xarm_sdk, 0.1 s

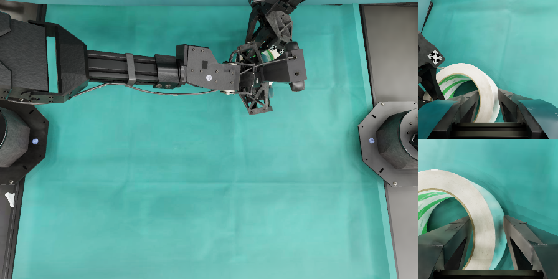R 239 -109 37, -34 52 -78, 94 19 -29, 26. L 152 -144 41, 34 -51 -79, -94 -20 -27, 26. Camera -133 9 680, 21 -3 -98, 0 -100 3
right.set_servo_cartesian([238.8, -108.7, 36.5, -159.9, -33.5, 90.1])
right.set_gripper_position(343)
left.set_servo_cartesian([151.7, -143.9, 40.8, -161.1, -33.2, -88.6])
left.set_gripper_position(341)

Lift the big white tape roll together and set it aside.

right.set_servo_cartesian([240.7, -109.9, 34.5, -160.5, -33.0, 89.5])
right.set_gripper_position(0)
left.set_servo_cartesian([152.4, -143.7, 37.8, -161.1, -33.2, -88.7])
left.set_gripper_position(0)
